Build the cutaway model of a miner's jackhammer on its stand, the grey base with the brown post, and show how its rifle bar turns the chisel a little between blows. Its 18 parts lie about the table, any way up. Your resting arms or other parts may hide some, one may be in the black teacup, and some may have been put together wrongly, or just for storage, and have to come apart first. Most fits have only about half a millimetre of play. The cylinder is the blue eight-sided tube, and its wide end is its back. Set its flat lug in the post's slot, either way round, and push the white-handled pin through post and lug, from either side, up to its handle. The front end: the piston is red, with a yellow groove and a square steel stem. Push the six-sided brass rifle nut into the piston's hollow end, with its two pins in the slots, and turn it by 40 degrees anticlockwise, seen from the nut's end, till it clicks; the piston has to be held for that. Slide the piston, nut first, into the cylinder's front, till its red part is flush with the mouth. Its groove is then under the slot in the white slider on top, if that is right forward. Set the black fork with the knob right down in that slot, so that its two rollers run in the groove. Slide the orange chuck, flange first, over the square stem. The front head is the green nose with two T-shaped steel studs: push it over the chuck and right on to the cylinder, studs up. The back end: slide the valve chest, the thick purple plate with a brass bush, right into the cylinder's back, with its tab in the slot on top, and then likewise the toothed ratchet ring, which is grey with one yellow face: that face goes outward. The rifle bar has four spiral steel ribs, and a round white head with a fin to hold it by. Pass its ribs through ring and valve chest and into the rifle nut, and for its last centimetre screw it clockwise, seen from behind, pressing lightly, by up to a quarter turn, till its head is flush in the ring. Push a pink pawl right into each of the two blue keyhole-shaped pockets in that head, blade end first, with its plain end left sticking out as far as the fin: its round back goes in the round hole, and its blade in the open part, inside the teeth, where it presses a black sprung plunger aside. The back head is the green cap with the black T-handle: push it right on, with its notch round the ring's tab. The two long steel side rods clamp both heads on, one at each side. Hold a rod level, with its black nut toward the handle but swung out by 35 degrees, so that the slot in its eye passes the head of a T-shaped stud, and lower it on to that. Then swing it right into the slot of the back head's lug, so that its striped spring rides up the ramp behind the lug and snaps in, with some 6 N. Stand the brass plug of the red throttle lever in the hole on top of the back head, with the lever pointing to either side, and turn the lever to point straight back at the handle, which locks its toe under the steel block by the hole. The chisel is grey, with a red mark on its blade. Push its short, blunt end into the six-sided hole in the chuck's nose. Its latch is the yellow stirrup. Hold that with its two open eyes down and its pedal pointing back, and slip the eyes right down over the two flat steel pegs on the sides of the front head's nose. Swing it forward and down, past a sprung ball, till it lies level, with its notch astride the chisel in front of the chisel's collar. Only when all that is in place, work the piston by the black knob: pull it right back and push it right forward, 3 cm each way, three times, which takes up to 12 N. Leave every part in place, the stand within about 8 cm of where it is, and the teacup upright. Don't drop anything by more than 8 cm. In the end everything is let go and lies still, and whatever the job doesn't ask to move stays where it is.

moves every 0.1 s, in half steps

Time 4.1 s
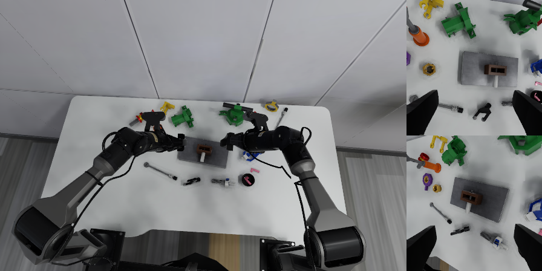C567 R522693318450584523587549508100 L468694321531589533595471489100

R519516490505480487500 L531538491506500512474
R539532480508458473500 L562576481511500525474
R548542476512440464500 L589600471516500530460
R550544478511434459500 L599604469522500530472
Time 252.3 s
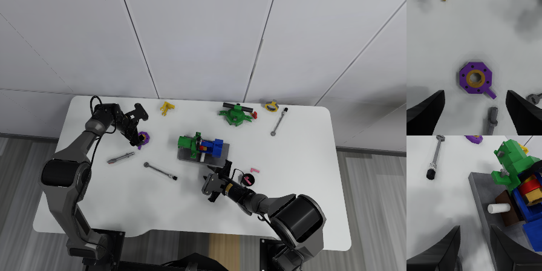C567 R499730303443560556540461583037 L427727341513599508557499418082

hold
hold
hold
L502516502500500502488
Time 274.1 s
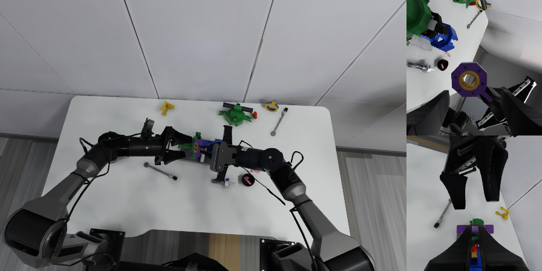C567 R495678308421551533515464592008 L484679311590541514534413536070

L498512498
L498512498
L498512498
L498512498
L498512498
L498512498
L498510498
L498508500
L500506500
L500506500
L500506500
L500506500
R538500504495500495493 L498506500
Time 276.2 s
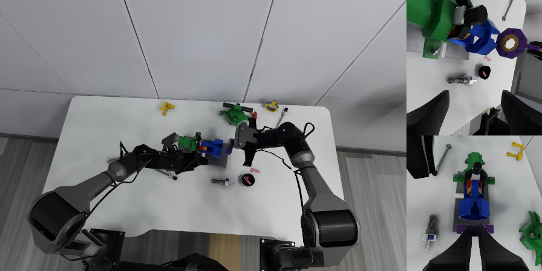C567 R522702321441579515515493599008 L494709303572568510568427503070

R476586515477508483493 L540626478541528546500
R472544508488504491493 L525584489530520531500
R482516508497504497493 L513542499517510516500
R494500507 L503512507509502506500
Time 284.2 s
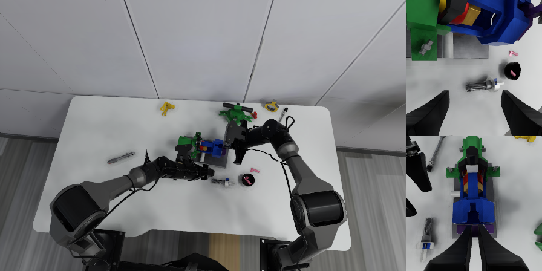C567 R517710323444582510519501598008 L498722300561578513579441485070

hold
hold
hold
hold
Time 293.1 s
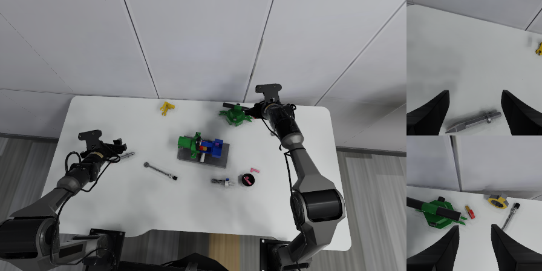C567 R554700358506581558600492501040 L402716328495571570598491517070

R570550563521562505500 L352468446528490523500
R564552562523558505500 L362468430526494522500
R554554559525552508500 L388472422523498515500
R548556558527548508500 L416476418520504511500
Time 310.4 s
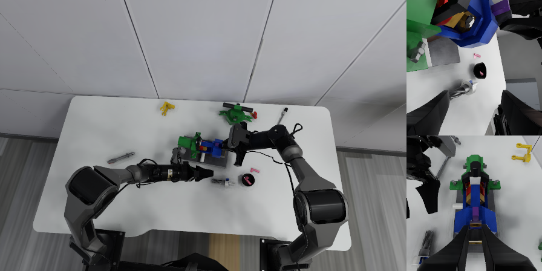C567 R514710323430570513518500598016 L501721300591540511541413474070

R489498502502500498490
R485498501501500496490
R483498502499500494490
R481498502499500494490
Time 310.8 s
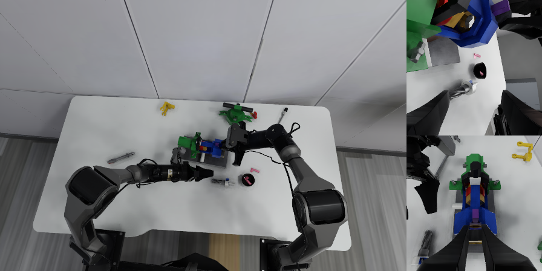C567 R513710323432573512517499599016 L501721300591540511541413474070

R479500503
R500500500
R500500500
hold
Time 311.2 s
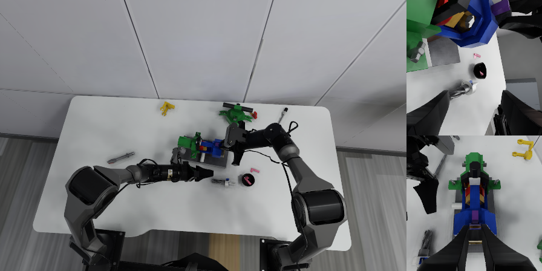C567 R513710323434574512518499598016 L501721300591540511541413474070

hold
R492500500
R488500499
R482500500
R477500503
R477500501
R500500500500500500490
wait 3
R504500501
R508500500
R515500499
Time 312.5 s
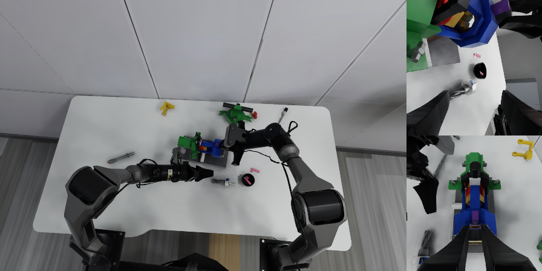C567 R513710323434574512517499599016 L501721300591540511541413474070

R517502496
R515500495
R511500496
R505496495
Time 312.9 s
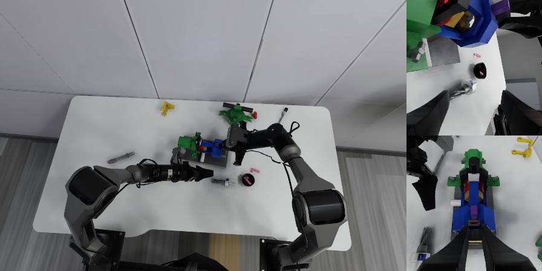C567 R514711323434574513517498598016 L501721300591540511541413474070

R503496495
R503496495
R503496495
R503496495
R503496497
R501498496
R499498496
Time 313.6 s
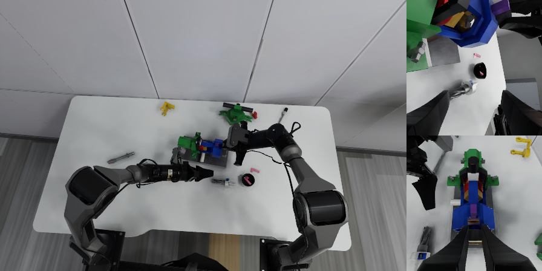C567 R515711323434574513518498598016 L501721300591540511541413474070

R499500496
R499500496
R499500496
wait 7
R498500502502500500490
R494500501504502501490
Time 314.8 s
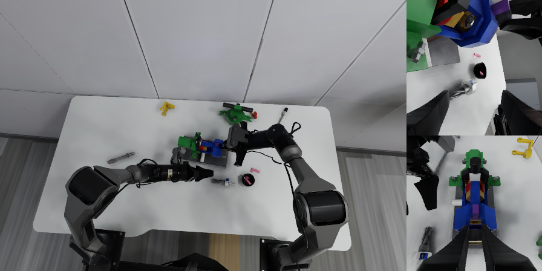C567 R515710322434574513517499598016 L501721300591540511541413474070

R491500502
R488500506
R488502510503502495490
R482502508502502492490
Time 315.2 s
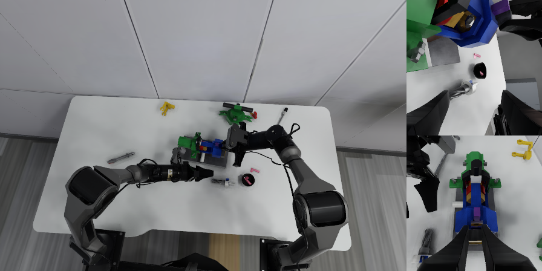C567 R514711322434574513518498598016 L501721300591540511541413474070

R483502511500502492490
R483500513502502492490
R477498511
R473500510
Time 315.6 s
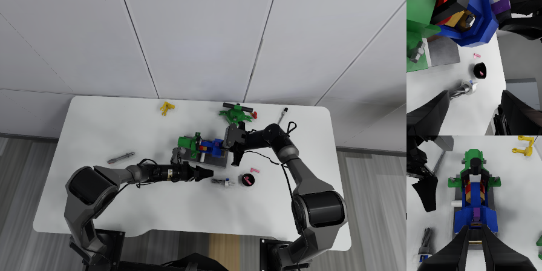C567 R513711323436576513518498598016 L501721300591540511541413474070

R467500511
R500500500500500500490
R500500500
hold
R495500503
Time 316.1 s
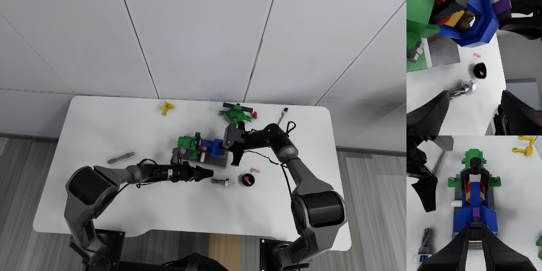C567 R513711323437576513518498598016 L501721300591540511541413474070

R495500503500500500523
R495500503500502500523
R497500503500502500517
hold
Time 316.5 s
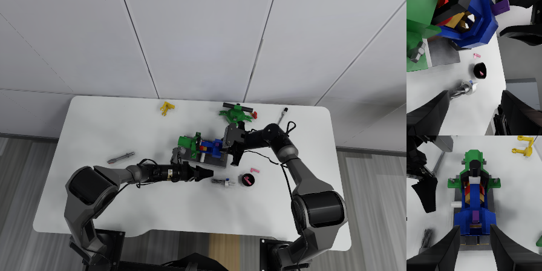C567 R513710323437576513519498598037 L501721300591540511541413474070

hold
hold
hold
hold
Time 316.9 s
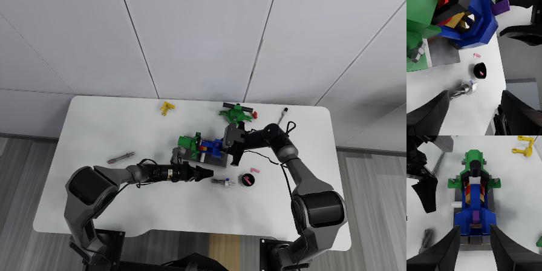C567 R513710323437576513519498598037 L501721300591540511541413474070

hold
hold
hold
hold
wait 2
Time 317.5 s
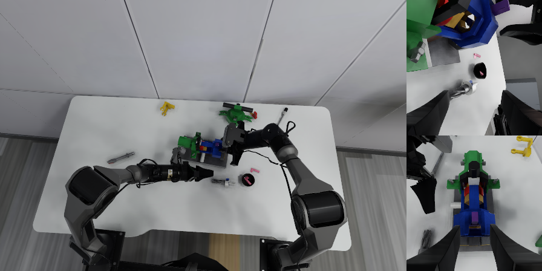C567 R512710323437576514519498598037 L501721300591540511541413474070

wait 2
R509504498499500496500 L511502488517506514500
R517504496498500491500 L520506474535512528500
R524504495496500489500 L523508472551518538500
R528502494496500489500 L517506481557518539500
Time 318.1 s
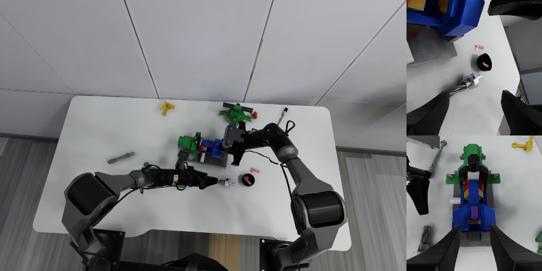C567 R514711323440579513519498598037 L504722295586551510549426455070

R526504494496498491496 L508506492556518541500
R525508491496498491500 L502506498556518541500
R524512493495498493500 L498504502556520541500
R523516491495500493500 L493502503556522541500
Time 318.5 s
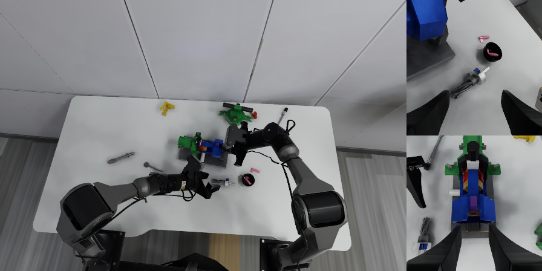C567 R517713323444582512519498598034 L505724293575565516554456428070

R516510491495500495500 L488500506554522543500
R512508492495500497500 L486498507554524543500
R508508492 L484496509552524544500
R508506494 L479496510549526546500
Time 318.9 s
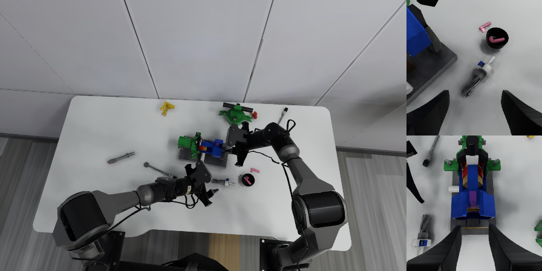C567 R518713323445583512519499598034 L504725292561575525546492412070

R506506493 L477494513547526545500
R506506493 L474492515547528547500
R506506493 L472490516546530549500
R506504493 L469488518544532551500
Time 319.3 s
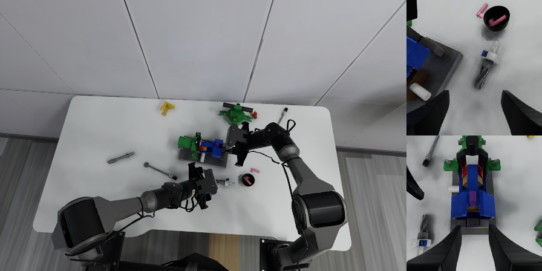C567 R519713323445583512519499598034 L501725293547581536526526407070

R506504493 L467488521540530552500
R506504493 L466488525539528554500
R503504495 L466492531537528553500
R503504495 L465496537537528555500
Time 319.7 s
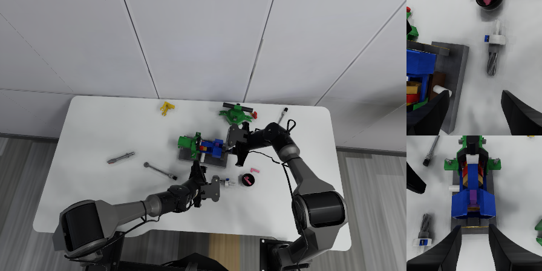C567 R519713322445583512519499598034 L497723297532583546498549413070

R503504495 L465508554536530559500
R503504495 L464518568535530561500
R503504495 L472514553523518542500
R503504495 L478506532513508523500
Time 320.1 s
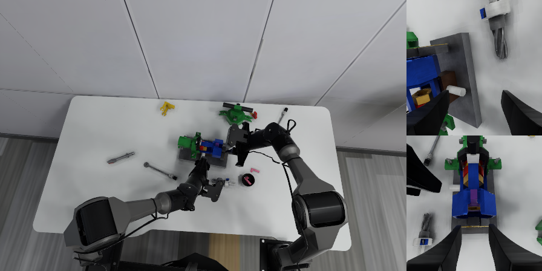C567 R519713322445583511519499598034 L495726304519582554470557424070

R503504497 L484498517506500510500
R502504498 L487496511503496505500
R500504498 L487498511503496505500
R500504498 L487498511503494505500
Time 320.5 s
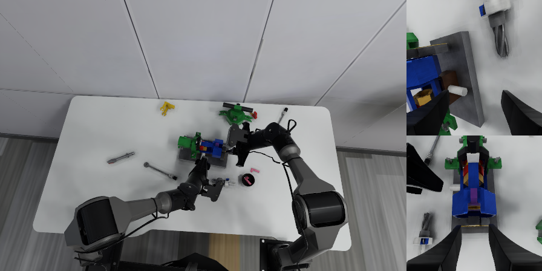C567 R519713322445583511519500598034 L495726304519582554468557425070

L485498511503494505500
R500502498 L486498509503494503500
L486498509502496502500
L488498510502494502500
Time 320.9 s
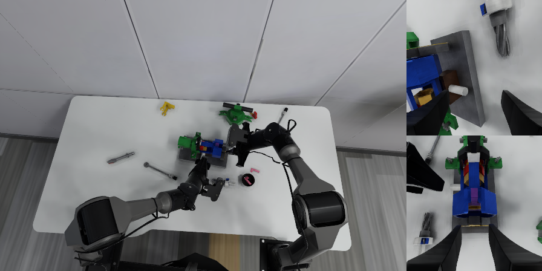C567 R519713322445583511519500598034 L495726305518582555468558425070

L486500507502494502500
L488498508502496502500
L486500507502494502500
L486500507502494502500
L486500507502494502500
L486500507502494502500
L488498508502496502500
L488500508
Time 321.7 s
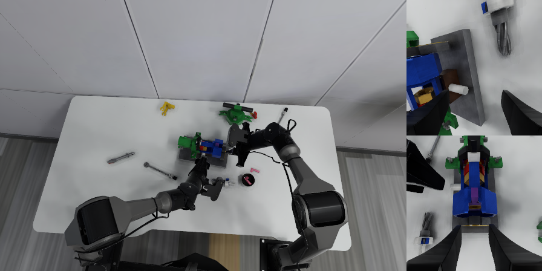C567 R519713322445583510519500598034 L494726305518582555469558425070

L488500506
L491500504
L491500502
L491500502
L491500502
L491500502
L491500502
L493500503
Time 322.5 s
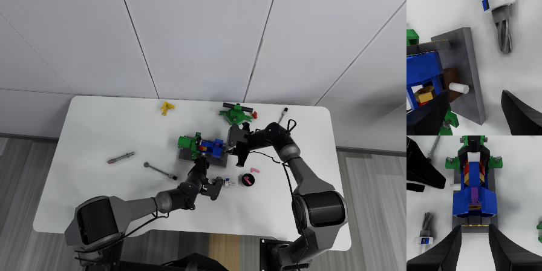C567 R519713322445583510519500598034 L494726305517581556469558425070

L494500501
L496500501
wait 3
R498508500500500498495
R496516501499500496495
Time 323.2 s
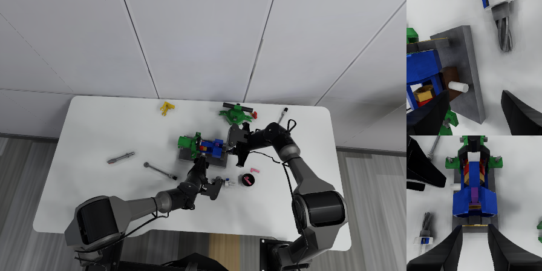C567 R519714322445583510519500598030 L493726305516581556469558425070

R493520503
R491520504
R488516506
R486516507
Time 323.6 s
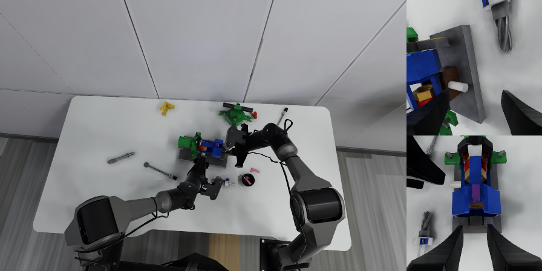C567 R519717322446584508518502598029 L493726305516581556469558425070

R490510506
R489512504
R487512503
R487510503
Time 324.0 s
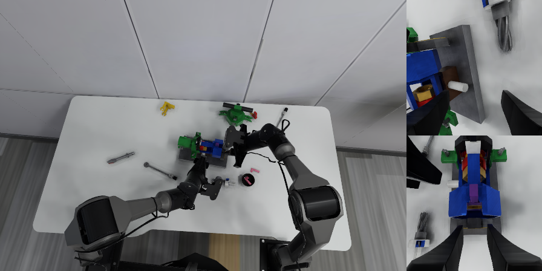C567 R518719322447585509519501598029 L493726305516582556469558425070

R489506502
R491502502
R493500503
R493500503
R493500503
R491500502
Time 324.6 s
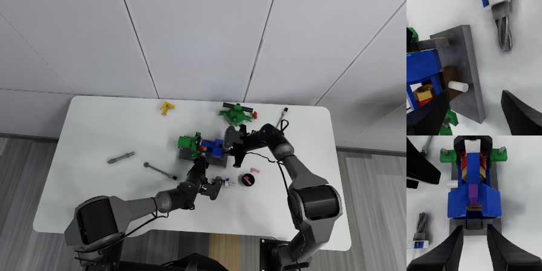C567 R518719322447585509519501598029 L493726305516581556469558425070

R491500502
R494500501
R496500501
R496500501
R496500501
R496500501
R496500501
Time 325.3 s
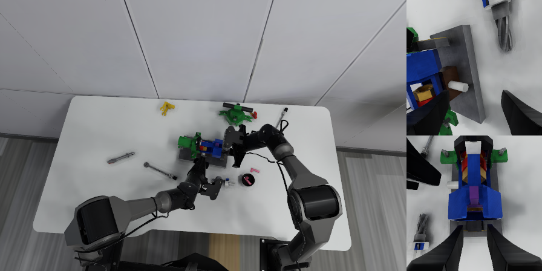C567 R517719322447584509519501598029 L493726305516581556469558425070

R496500501
R498500502502500500471
R500498502502500500471
R500498500500500500485
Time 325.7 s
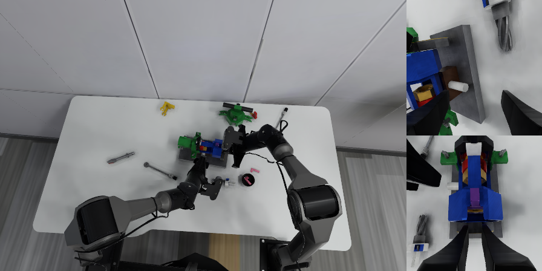C567 R517719322447584509519501598015 L493726305516581556469558425070

R500500500500500500485
R500498500500500500485
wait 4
R504496501
R506494501
R508484500
R510476500
R508470500502500502490
R508464500
R508462502503500505490
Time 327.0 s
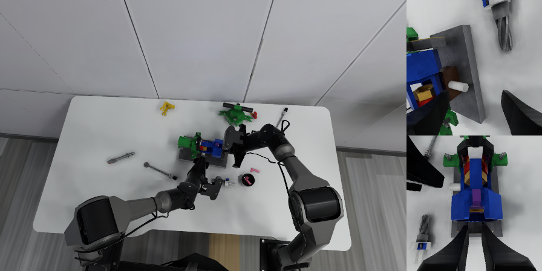C567 R517717322446584509519501598015 L493726305516581556469558425070

R508460502503500507490
R508460502503500507490
R505460503505500507490
R503466505505500507490
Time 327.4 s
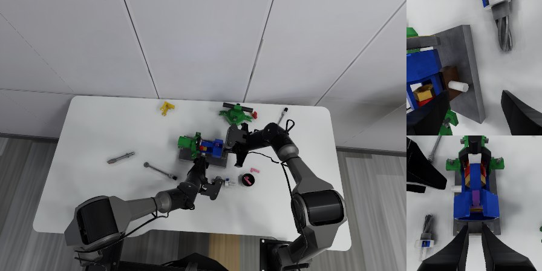C567 R518714322444582510519501598015 L493726305516581556469558425070

R501474504503500505490
R501478504
R502480502
R502482502
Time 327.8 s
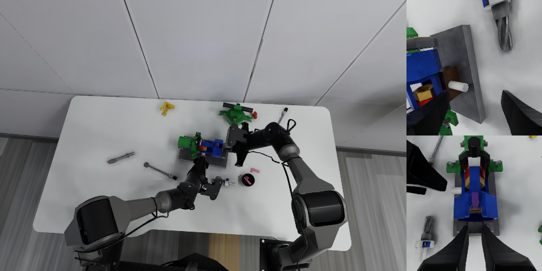C567 R518713322443582510519501598015 L493726305516581556469558425070

R502482502
R502484502
R502482502
R502482502
R502484502
R502482502
R502482502
R502482502
R502482502
R502484502
R502486502
R502490502
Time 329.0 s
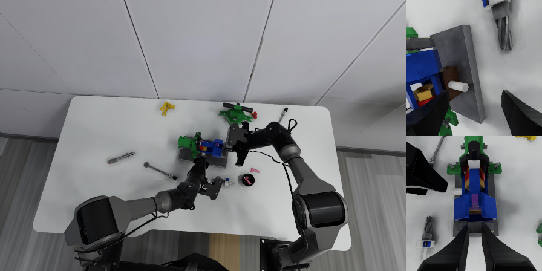C567 R518712322443582510519501598015 L493726305516581556469558425070

R502494500
R502494500
R502494502
R500496500
R500496500
R502496500
R502496500
R500496500
R500496500
R500496500
R500496502
R498494502
R496494501500498500490
R496494501
R496496501
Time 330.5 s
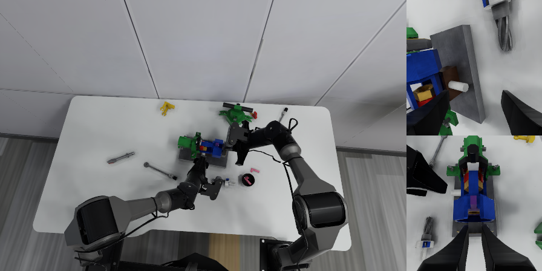C567 R518711323443581511519500598015 L493726305516581556469558425070

hold
R498500502
R496500501
hold
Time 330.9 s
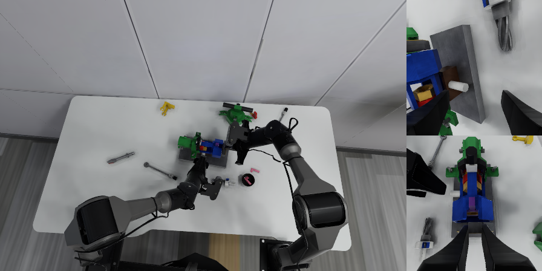C567 R518710323442581511519500598015 L493726305516581556469558425070

R498502498
R498504498
R498504498
R498504498
R498504498
R498504498
R498504498
R498504498
R500504498
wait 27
R498500500500500498490
hold
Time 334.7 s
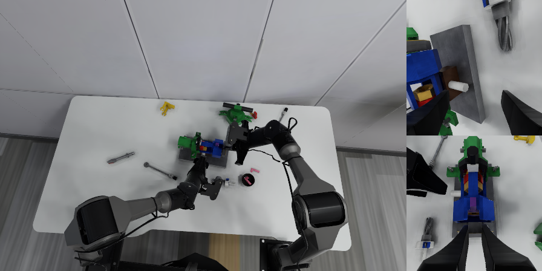C567 R517710323443581510518500598015 L493726305516581556469558425070

R498502500
R498502500500502498490
hold
hold
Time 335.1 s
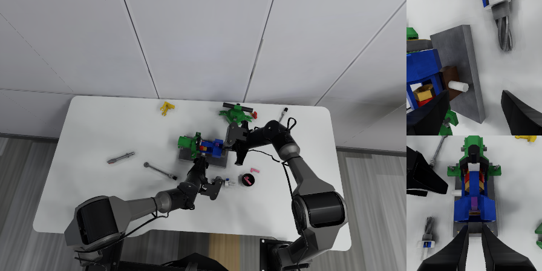C567 R517711322444582510518501598015 L493726305516581556469558425070

hold
hold
hold
hold
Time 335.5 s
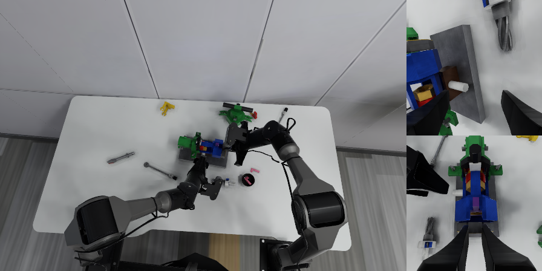C567 R517711322444582509518501598016 L493726305516581556469558425070

hold
hold
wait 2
R498498502
R495498503500500498490
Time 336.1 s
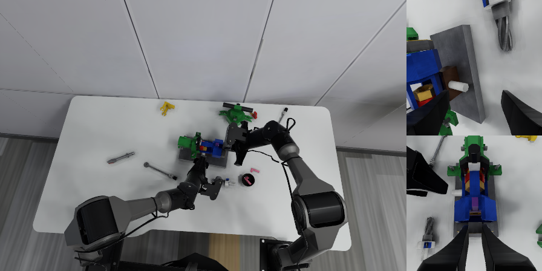C567 R517711322444582510519501598016 L493726305516581556469558425070

R491498504501500496490
R488496506501500494490
R484496507501500494490
R482494508499500494490
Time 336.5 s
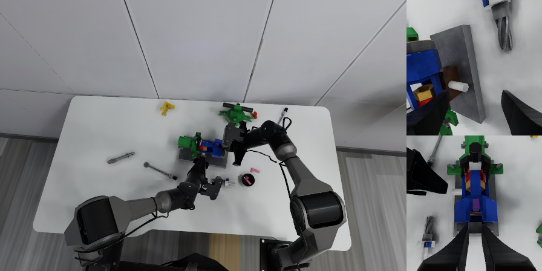C567 R516711322448585510518500598016 L493726305516581556469558425070

R480494508
R478496507
R477496509
R475496509
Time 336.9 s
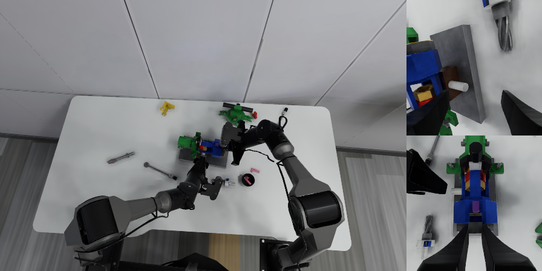C567 R516711322450586509518500598016 L493726305516581556469558425070

R472496508
R469494509
R500500500500500500490
hold
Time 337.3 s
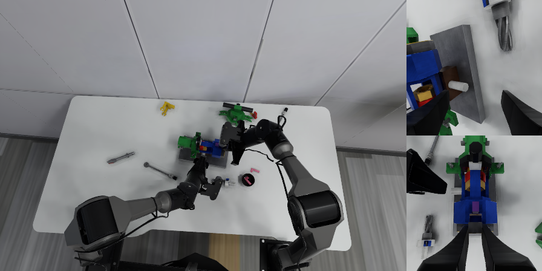C567 R516711322451587509518500598016 L493726305516581556469558425070

hold
R496500501
R502498500501502506490
R508496500500502510490
R513496499501502513490
R513494497502502517490
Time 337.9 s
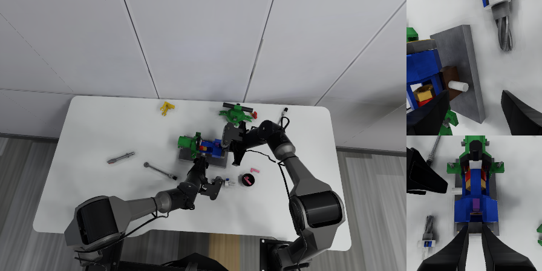C567 R517712322448585509519501598016 L493726305516581556469558425070

R513490499504500517490
R510490502506500520490
R507490504506500520490
R503490503505500515490
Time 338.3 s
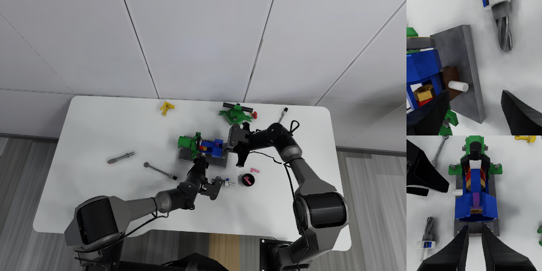C567 R518712322440579511519501598016 L493726305516581556469558425070

R501490504504500509490
R498492502
R500492502
R500492502
